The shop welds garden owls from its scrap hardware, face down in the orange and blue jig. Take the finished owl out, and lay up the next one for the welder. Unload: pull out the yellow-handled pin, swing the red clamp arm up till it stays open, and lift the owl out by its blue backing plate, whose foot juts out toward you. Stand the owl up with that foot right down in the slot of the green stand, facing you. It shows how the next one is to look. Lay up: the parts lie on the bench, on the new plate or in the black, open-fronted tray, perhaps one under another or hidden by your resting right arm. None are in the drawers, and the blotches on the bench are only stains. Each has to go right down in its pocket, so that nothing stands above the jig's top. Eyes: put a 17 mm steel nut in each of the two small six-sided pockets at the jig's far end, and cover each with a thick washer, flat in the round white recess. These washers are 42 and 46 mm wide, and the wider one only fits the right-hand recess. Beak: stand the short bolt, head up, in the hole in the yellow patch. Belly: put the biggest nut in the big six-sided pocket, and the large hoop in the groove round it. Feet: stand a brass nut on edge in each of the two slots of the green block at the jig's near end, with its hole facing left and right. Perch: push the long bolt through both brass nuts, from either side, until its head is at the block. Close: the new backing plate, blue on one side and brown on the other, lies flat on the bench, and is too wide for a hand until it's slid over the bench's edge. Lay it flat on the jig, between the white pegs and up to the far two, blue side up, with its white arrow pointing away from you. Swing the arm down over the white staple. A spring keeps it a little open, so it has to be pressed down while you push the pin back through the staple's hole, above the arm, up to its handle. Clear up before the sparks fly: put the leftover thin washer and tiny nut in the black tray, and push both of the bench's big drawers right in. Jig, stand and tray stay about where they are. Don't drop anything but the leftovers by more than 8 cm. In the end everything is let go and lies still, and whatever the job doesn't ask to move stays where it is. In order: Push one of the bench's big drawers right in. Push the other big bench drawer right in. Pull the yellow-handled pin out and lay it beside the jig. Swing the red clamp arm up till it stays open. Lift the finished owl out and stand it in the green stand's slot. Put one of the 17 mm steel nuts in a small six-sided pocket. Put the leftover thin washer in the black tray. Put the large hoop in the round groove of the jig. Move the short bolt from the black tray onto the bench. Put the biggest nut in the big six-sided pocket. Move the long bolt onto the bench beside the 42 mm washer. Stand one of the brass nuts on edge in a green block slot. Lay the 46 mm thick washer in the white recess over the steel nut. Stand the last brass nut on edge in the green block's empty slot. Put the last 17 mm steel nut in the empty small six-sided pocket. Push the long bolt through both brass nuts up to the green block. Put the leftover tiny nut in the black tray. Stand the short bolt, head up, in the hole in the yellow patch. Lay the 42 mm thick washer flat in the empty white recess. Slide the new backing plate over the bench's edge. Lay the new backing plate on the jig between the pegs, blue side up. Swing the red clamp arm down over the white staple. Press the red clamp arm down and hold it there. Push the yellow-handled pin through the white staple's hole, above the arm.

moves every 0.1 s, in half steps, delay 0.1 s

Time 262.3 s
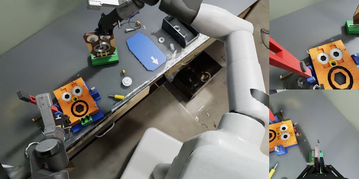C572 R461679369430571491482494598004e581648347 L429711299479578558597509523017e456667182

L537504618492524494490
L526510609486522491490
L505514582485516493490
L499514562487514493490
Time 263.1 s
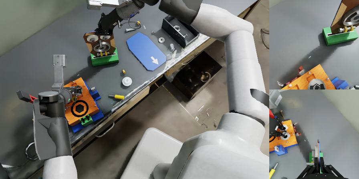C572 R461679369430571491482494598004e581648347 L435720325500587550600500500016e457652215

L500526497
L501512499
hold
hold
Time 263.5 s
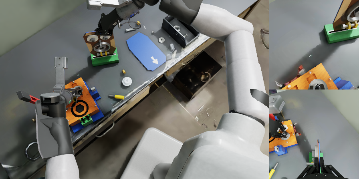C572 R461679369430571491482494598004e581648347 L435723325500587550600499501017e458653216

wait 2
R500504503
R500506503
R501506501
R500508500
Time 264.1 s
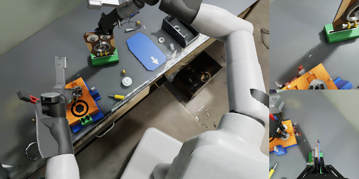C572 R461680369430571491482494598004e581648347 L435723325500587550600500501017e458653216

R500508500
R500508500
R500508500
R500508500
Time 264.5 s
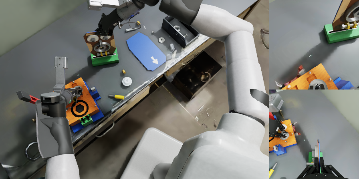C572 R461681370430571492482494598004e581648347 L435723325500587550600500501017e458653216

R500510497
R500512497
R500514497
R501516499
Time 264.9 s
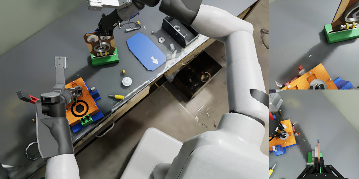C572 R461681370429570492482494598004e582649347 L435723325500587550600500501017e458653216

R500500500500500500497
hold
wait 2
R501496499 L501502499
R500490497 L503502497
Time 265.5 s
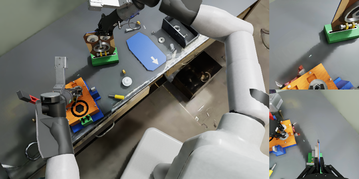C572 R461681370429570492483494598004e582649347 L435723325500587550600500501017e458653216

R501488493 L503502497
R502488490501498499497 L504504496501500501490
R503492494 L503506497
R500494497 L503508497
